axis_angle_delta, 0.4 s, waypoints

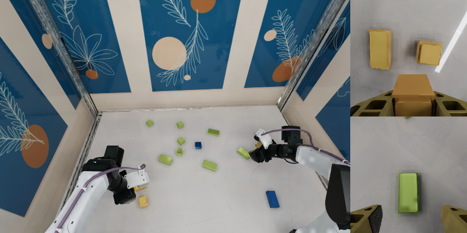R 396 -286 71, 53 45 -72, 65 -76 0, 56. L 205 264 101, 8 -18 -98, -91 -40 0, 29. Camera -56 76 814, 68 0 -74, -2 -100 -3

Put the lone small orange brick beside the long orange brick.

right position: -0.2 0.0 -0.2; rotation: -0.21 0.93 -0.29 0.5; gripper: 5.6
left position: -0.7 2.2 -4.0; rotation: -0.51 -0.59 -0.62 0.8; gripper: 0.0
